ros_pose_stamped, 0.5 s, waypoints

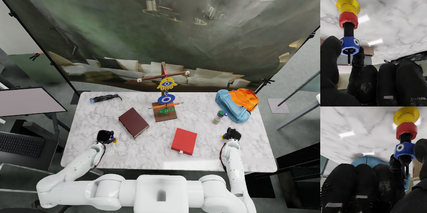R 424 -496 67, 28 28 -92, -71 71 0, 27, tips -24 -147 181, -18 -174 176, -14 -128 91, -2 -131 77, 6 -133 70. L 387 382 77, 12 -45 -88, 97 24 1, 25, tips -32 147 195, -16 169 191, -29 126 96, -17 127 82, -2 122 75. Camera -26 -5 1291, 49 2 -87, 1 -100 -1
right_pose: {position: {x: 0.4238, y: -0.4963, z: 0.0668}, orientation: {x: -0.375, y: 0.905, z: 0.076, w: 0.185}}
right_gripper: {position: 0.0268}
right_thumb: {thumb_x: -0.0243, thumb_y: -0.1473, thumb_z: 0.1812}
right_index: {index_x: -0.0184, index_y: -0.1736, index_z: 0.1757}
right_middle: {middle_x: -0.0136, middle_y: -0.1275, middle_z: 0.0908}
right_ring: {ring_x: -0.0022, ring_y: -0.1311, ring_z: 0.0769}
right_little: {little_x: 0.0061, little_y: -0.1326, little_z: 0.0704}
left_pose: {position: {x: 0.3866, y: 0.3817, z: 0.0768}, orientation: {x: 0.599, y: 0.764, z: -0.146, w: 0.194}}
left_gripper: {position: 0.0248}
left_thumb: {thumb_x: -0.0321, thumb_y: 0.1472, thumb_z: 0.1947}
left_index: {index_x: -0.0156, index_y: 0.1691, index_z: 0.1914}
left_middle: {middle_x: -0.0289, middle_y: 0.1261, middle_z: 0.0963}
left_ring: {ring_x: -0.0171, ring_y: 0.1268, ring_z: 0.0816}
left_little: {little_x: -0.0022, little_y: 0.1221, little_z: 0.0747}

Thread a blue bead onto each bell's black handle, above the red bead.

right_pose: {position: {x: 0.4238, y: -0.4962, z: 0.0668}, orientation: {x: -0.375, y: 0.905, z: 0.076, w: 0.184}}
right_gripper: {position: 0.0185}
right_thumb: {thumb_x: -0.0254, thumb_y: -0.1465, thumb_z: 0.1816}
right_index: {index_x: -0.0186, index_y: -0.1739, index_z: 0.1758}
right_ring: {ring_x: -0.0021, ring_y: -0.1310, ring_z: 0.0770}
left_pose: {position: {x: 0.3868, y: 0.3815, z: 0.0655}, orientation: {x: 0.598, y: 0.764, z: -0.146, w: 0.194}}
left_gripper: {position: 0.0155}
left_thumb: {thumb_x: -0.0323, thumb_y: 0.1472, thumb_z: 0.1946}
left_index: {index_x: -0.0158, index_y: 0.1695, index_z: 0.1915}
left_little: {little_x: -0.0021, little_y: 0.1221, little_z: 0.0748}
